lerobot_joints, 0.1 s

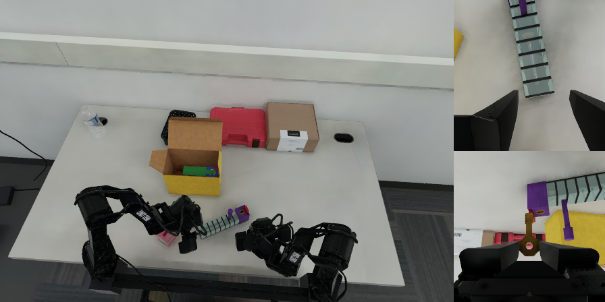R joints 67 103 9 44 37 37, 195 -139 160, 76 24 -61, -28 96 3, 26. L joints -51 109 25 23 7 20, 179 85 115, 22 -45 -87, -94 -33 -7, 45. Camera -138 -41 1136, 55 3 -84, 9 -100 2
{"right_j1.pos": 67.4, "right_j2.pos": 102.6, "right_j3.pos": 9.2, "right_j4.pos": 43.8, "right_j5.pos": 37.3, "right_j6.pos": 37.3, "right_grip.pos": 33, "left_j1.pos": -50.8, "left_j2.pos": 109.2, "left_j3.pos": 24.8, "left_j4.pos": 22.6, "left_j5.pos": 6.7, "left_j6.pos": 19.5, "left_grip.pos": 56}

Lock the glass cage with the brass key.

{"right_j1.pos": 67.4, "right_j2.pos": 102.6, "right_j3.pos": 9.2, "right_j4.pos": 43.8, "right_j5.pos": 37.3, "right_j6.pos": 37.3, "right_grip.pos": 0, "left_j1.pos": -50.5, "left_j2.pos": 101.5, "left_j3.pos": 26.5, "left_j4.pos": 11.1, "left_j5.pos": 7.2, "left_j6.pos": 25.6, "left_grip.pos": 56}
